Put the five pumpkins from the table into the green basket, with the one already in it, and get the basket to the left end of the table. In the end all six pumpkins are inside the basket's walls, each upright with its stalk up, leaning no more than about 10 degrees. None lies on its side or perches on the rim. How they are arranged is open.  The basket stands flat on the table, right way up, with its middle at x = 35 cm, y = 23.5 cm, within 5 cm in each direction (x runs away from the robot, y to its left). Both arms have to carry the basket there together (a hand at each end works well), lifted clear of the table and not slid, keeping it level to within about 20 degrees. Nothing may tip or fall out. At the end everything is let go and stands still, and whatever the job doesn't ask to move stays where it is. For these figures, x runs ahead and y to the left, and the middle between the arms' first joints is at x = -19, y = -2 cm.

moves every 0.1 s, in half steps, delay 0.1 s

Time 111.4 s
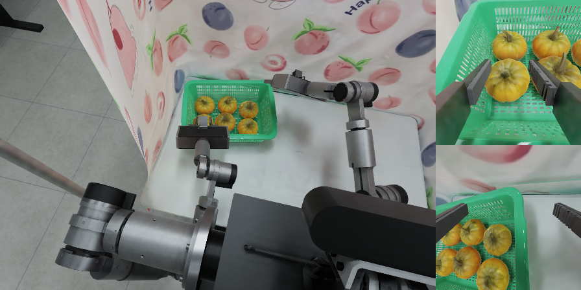C564 R557685400469570564591541499093e600659287 L491698373497556583600502501041e485688248

L502502504500498494500
hold
hold
hold
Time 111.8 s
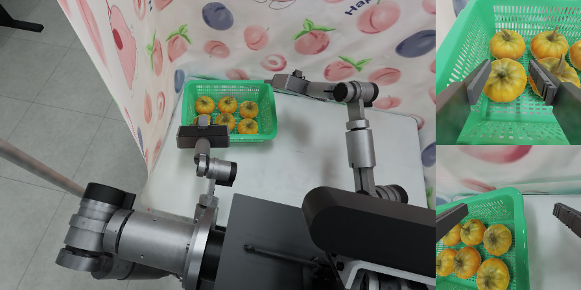C564 R557685400469570564591541499093e600659287 L492699373498557582600499502041e486688249

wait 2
L500508502
L500514506496498500500
L500516506
L500506504
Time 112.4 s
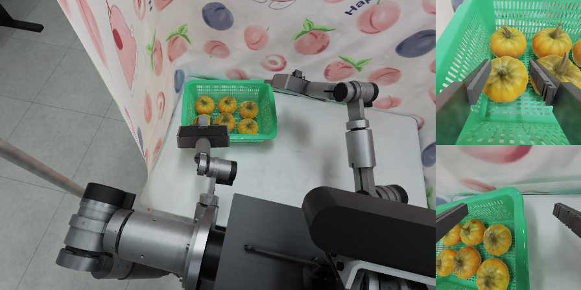C564 R557685400469570564591541499093e600659287 L492701374498558581600500503041e486688250

L500508502
L500510504498500500500
L500512504
L500510504
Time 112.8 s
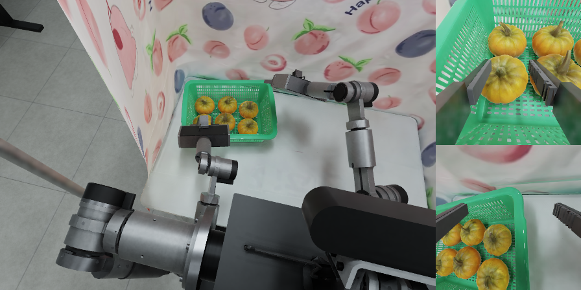C564 R557685400469570564591541499093e600659287 L492703375498559581600500503041e486688250

L500508504498500500500
L502506504
L502506504
L500508502
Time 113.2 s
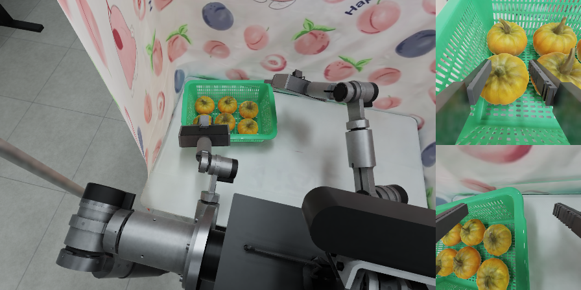C564 R557685400469570564591541499093e600659287 L492705376498560580600500503041e486689251

L500506502
L502502502
L504500502
L506500502
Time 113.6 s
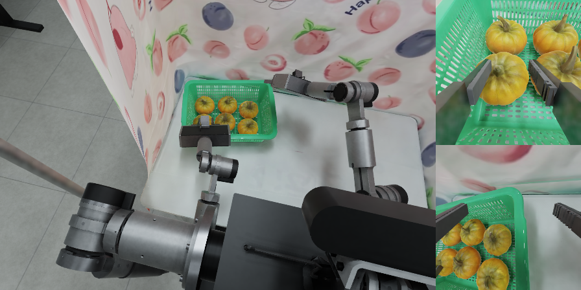C564 R557685400469570564591541499093e600659287 L492706376498560580600500503041e486689251

hold
L502500500
L504500502
L504500502
